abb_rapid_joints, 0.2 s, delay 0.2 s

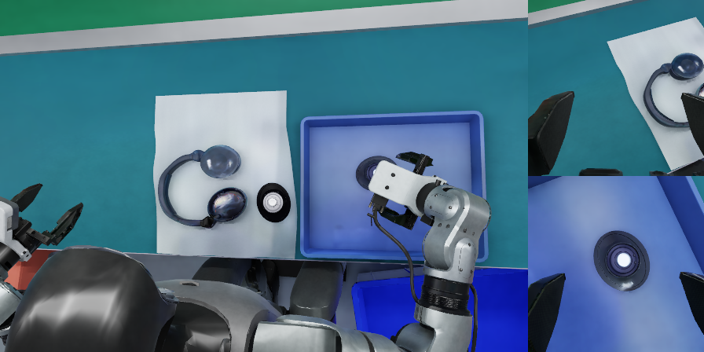R joints -2 -49 -15 -3 -4 8 78, 214 -256 97, 29 47 -83, 91 -39 9, 82. L joints 16 39 75 -50 -14 77 -84, 154 286 227, 75 -29 -60, -33 -94 3, 82. Camera 155 -192 850, 8 20 -98, 5 -98 -20
T_ROB_R: MoveAbsJ [-2.2,-49.0,-14.6,-3.2,-3.8,7.9,77.7], vmax, fine, tool0;
T_ROB_R: g_MoveTo 81.8;
T_ROB_L: MoveAbsJ [16.0,39.2,75.0,-50.1,-14.1,76.8,-83.7], vmax, fine, tool0;
T_ROB_L: g_MoveTo 81.7;

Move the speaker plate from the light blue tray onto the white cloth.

T_ROB_R: MoveAbsJ [-17.5,-55.5,5.0,11.5,-8.1,-4.6,78.2], vmax, fine, tool0;
